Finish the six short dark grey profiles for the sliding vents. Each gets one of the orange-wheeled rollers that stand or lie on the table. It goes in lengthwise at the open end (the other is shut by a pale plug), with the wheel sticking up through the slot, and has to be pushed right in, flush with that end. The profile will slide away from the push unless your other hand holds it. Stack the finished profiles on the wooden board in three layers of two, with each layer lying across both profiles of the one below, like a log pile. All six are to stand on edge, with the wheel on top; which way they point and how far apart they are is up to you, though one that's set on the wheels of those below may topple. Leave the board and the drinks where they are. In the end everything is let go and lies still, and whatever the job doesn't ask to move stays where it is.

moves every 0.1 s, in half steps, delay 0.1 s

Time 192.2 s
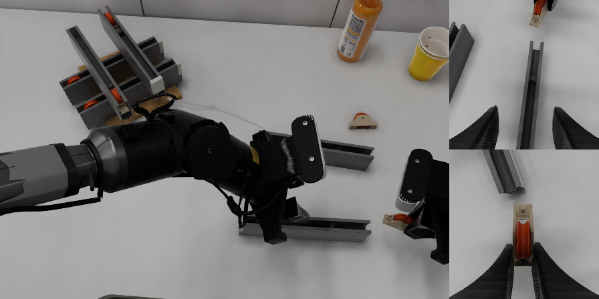C562 R568652296475597499540511591013 L527639300562578503506500400042

L504540498500510498500
L504538498500510498500
L504534498500508498500
L504530496498508498500
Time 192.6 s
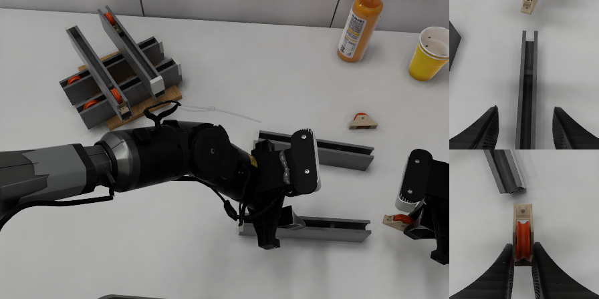C562 R568652296475597499540511591013 L527646300562578499499500400042

L502520498
L502518498
L502518498498504498500
L502520496
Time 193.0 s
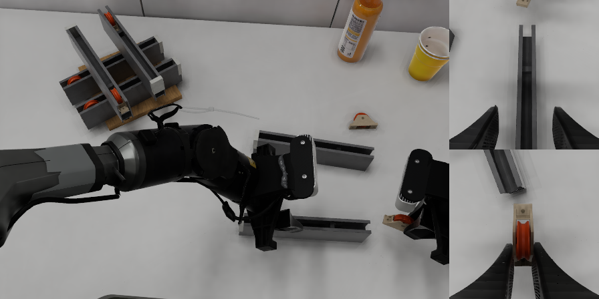C562 R568652296475597499540511591013 L527649300563578498496500400042

L502522496498504500500
L502518496
L502510496
L502506498
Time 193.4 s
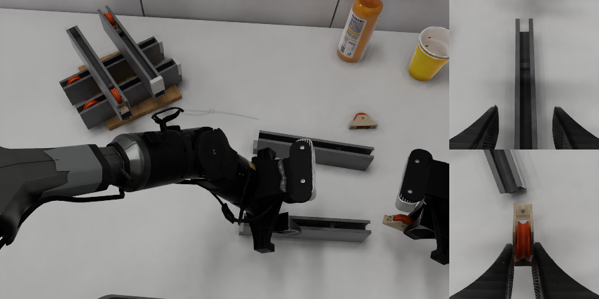C562 R568652296475597499540511591013 L527652300562578496494500400042

L502504498
hold
hold
L502502498
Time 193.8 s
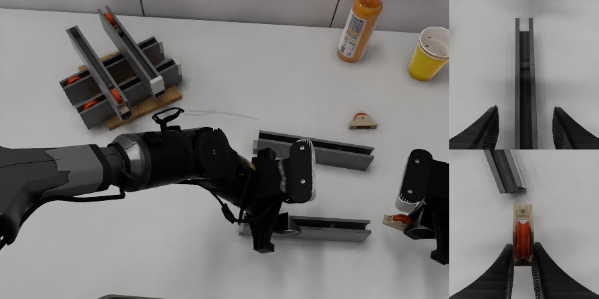C562 R568652296475597499540511591013 L527652300562578496494500400042

L502502498
hold
hold
hold
hold
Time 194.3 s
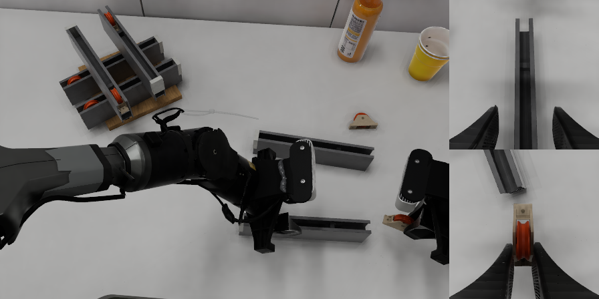C562 R568652296475597499540511591013 L528652300563578496494500400042

hold
hold
R494530501 L500510498
R490552501 L498518500
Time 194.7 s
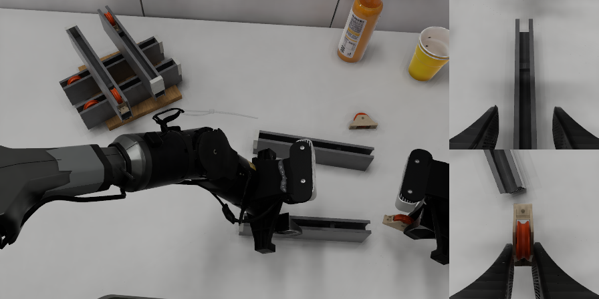C562 R568652296475597499540512591013 L528652300563578496494499400042

R490556503 L498518500
R495536509 L498528502500498500500
R497516508 L500534502
R497506506 L500534502
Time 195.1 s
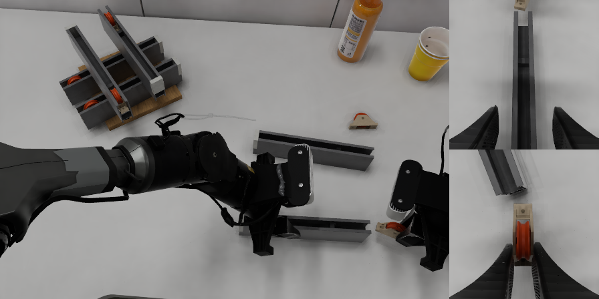C562 R567659295475597499541512591013 L527655300563578495494499400042

R496504504 L500530502
R496504504 L500526502
R496504504 L500522502
R496504504 L500520502
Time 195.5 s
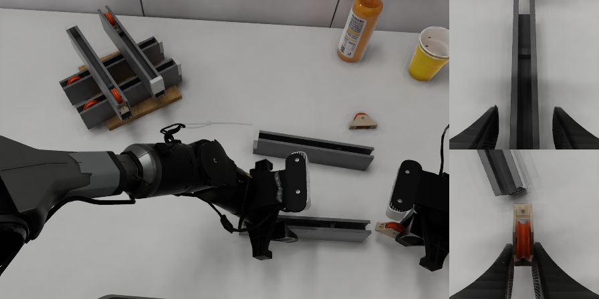C562 R567659296475597499541512591013 L527661300563578496495499400042

R496504504 L500516500
R498504504 L500516500
R500504502 L500518500
L500516500
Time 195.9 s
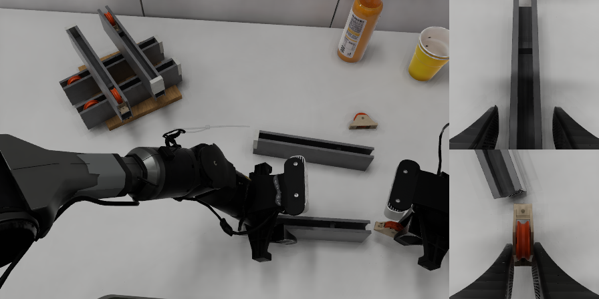C562 R567659296475597499540511591013 L528664300563578496495499400042

L498510500
L498504500
hold
hold
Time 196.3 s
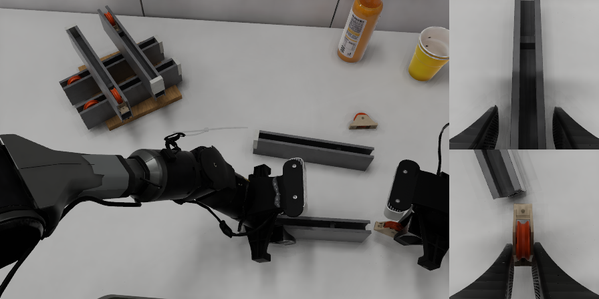C562 R567659296475597499540511591013 L527665300563578497495499400042

hold
L500500498500498500460
L500500500500498500460
L500500500500500500473
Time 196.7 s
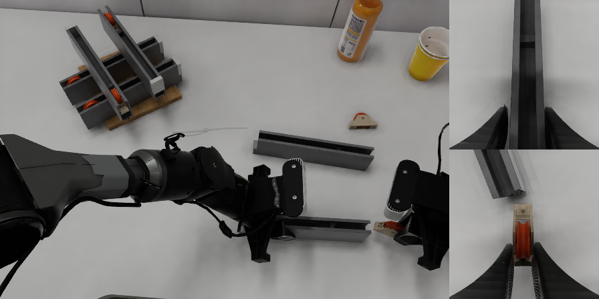C562 R567659296475597499540511591013 L527665300563578497496499400024

L502498498502500500480
L502498500502500500480
L502498500500500500480
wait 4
R496500500498502500490
R492500501498506500490
R490500499496508500490
R490498499496510500490
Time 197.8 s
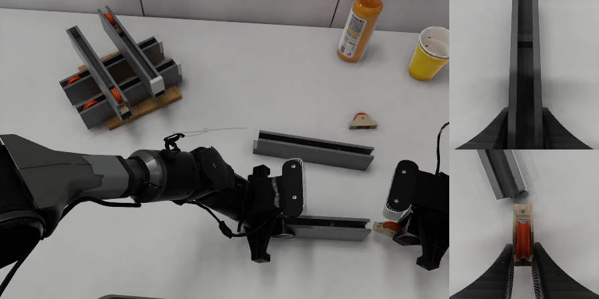C562 R567660296475597499541512591013 L527665300563578497496499400021

R490498499498500500490
R490498499502490500490
R488498499506476499490
R486498499508464499490
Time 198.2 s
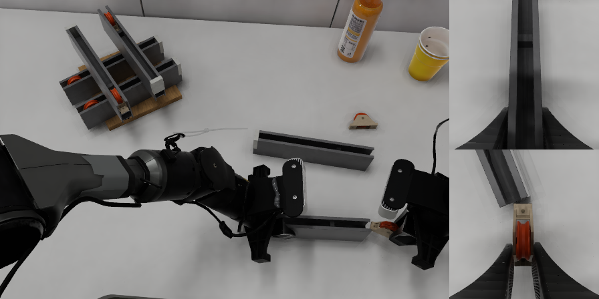C562 R565660296475597498540512591013 L527665300563578497496499400021

R488498499508464499490
R490498499508470499490
R492500501504476500490
R492500503504480500490
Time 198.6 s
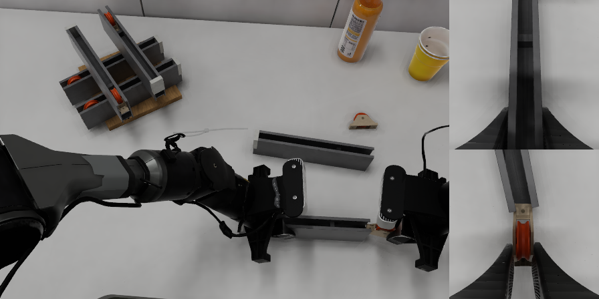C562 R564660296476597499524507597013 L527665300563578497496499400021

R493500507504478500490
R493500511504474500490
R495500510504478500490
R497498512504482500490
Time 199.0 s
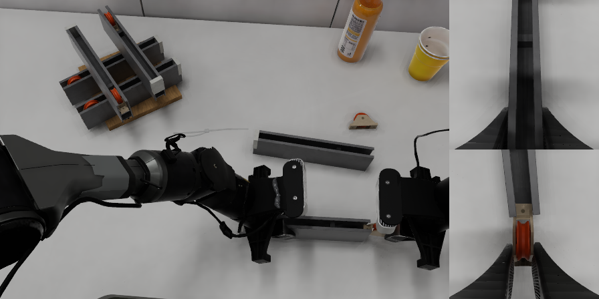C562 R563660297476597498513505599013 L527665300563578497496499400021

R497498512504484498490
R497496510504488498490
R499496508502492500490
R501498508
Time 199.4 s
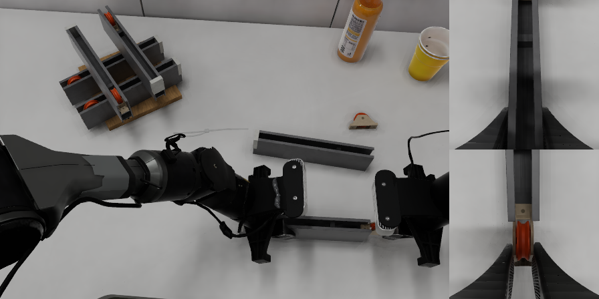C562 R563661298476597498506504600013 L527665300563578497496499400021

R501500508
R501506506
R499510506
R499508506
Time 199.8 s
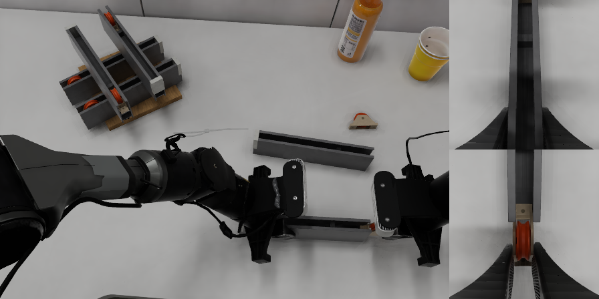C562 R563662298476597497505504600014 L527665300563578497496499400021

R494508505
R490508503
R484506503
R480504502
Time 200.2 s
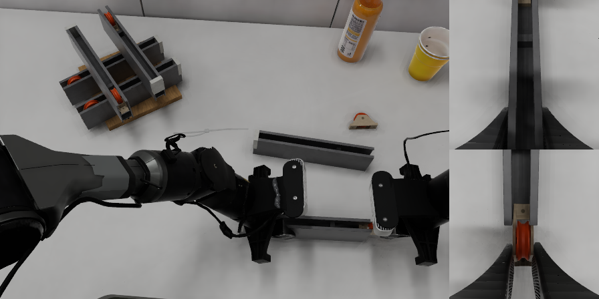C562 R562662299476597498504503600014 L527665300563578497496499400021

R482504502
R480504502
R480504502
R482504502
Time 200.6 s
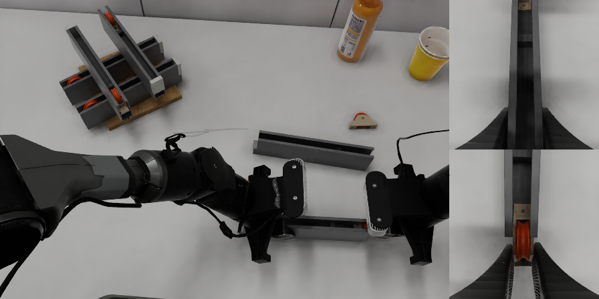C562 R560662299476597498503503600014 L527665300563578497496499400021

R484504501
R484504501
R488504501
R490504501
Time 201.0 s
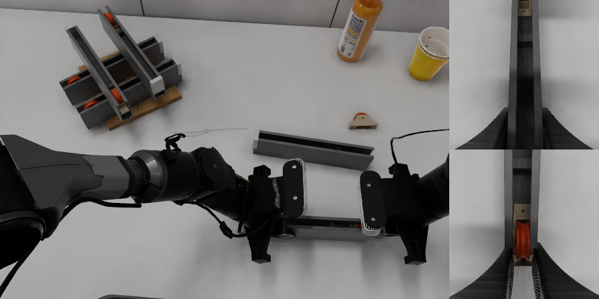C562 R559662299477597498503503600014 L527665300563578497496499400021

R492504501
R492504501
R492504501
R492504501
R492504501
R492504501
R492504501500502500515
R492504501500502500515
R492504501500502500512
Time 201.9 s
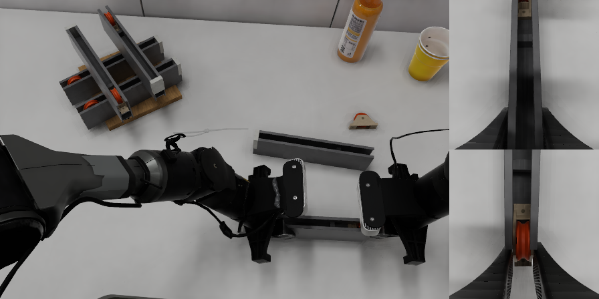C562 R558663299477597498503503600021 L527665300563578497496499400021

R496500500
hold
hold
R508500497
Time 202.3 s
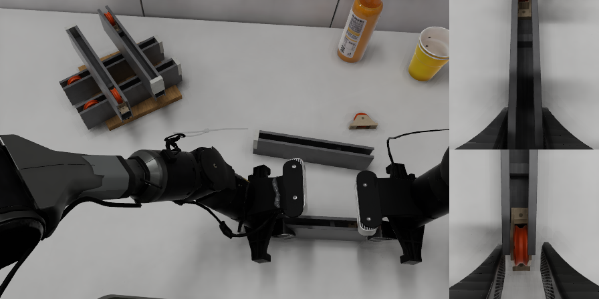C562 R558663299477597499504502600027 L527665300563578497496499400021

R518502496
R534504497
R548506496
R546506496
R540506494
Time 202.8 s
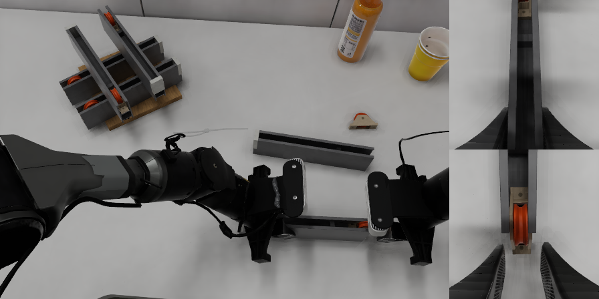C562 R562664299477597499505502600027 L527665300563578497496499400021

R524504494
R514502495
R506500495
R504500496
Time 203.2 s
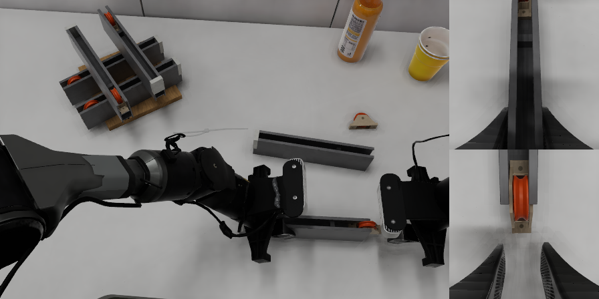C562 R566664299477597499505502600027 L527665300563578497496499400021

R504500496496500498480
R504500496496500500480
R504500496496500500491
R504498498
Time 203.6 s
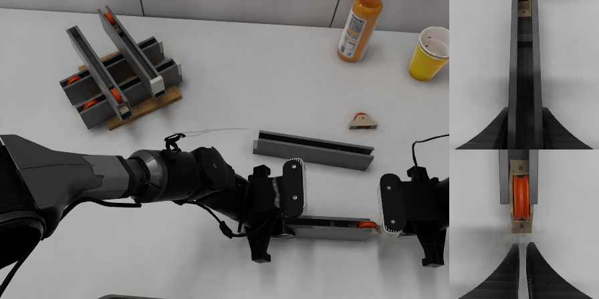C562 R566664299477597499505502600005 L527665300563578497496499400021

R504498498
R504498498
R500498498
R494498499
R484496499
R474496500
R468496501
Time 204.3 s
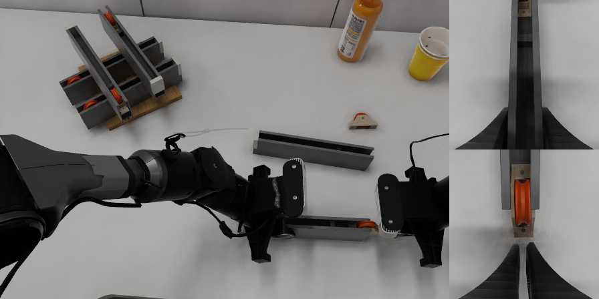C562 R565664298476597498505503600004 L527665300563578497496499400021

R466496503
R464496505
R465496507
R465496507
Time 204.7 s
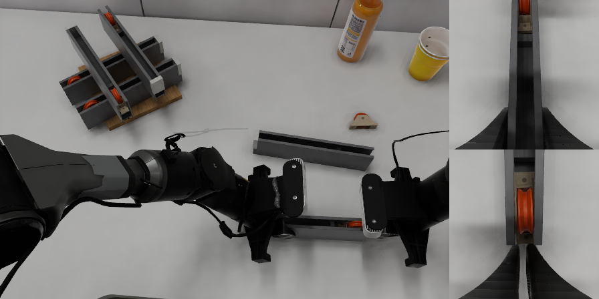C562 R560664298477597497505504600004 L527665300563578497496499400021

R454494506
R460494506
R460494504 L502500496
R462496503 L504500496
